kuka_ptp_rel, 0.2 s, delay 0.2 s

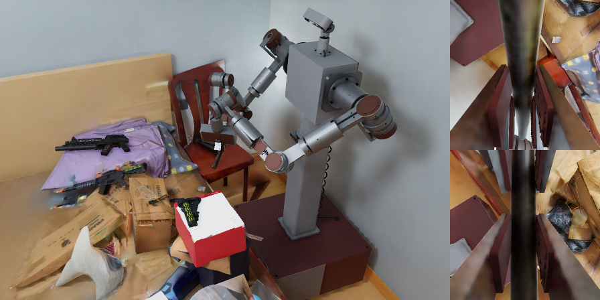R joints 133 -92 -106 -104 33 120 -19, 417 -91 494, 24 40 -88, 85 -53 -1, 16. L joints -140 -105 148 -76 -57 96 -131, 441 -53 499, -22 -37 -90, 85 -52 0, 16. Camera 951 1417 1552, -28 -78 -56, -94 34 0

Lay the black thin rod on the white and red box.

R: GRIP(43.6)
L: GRIP(0.0)
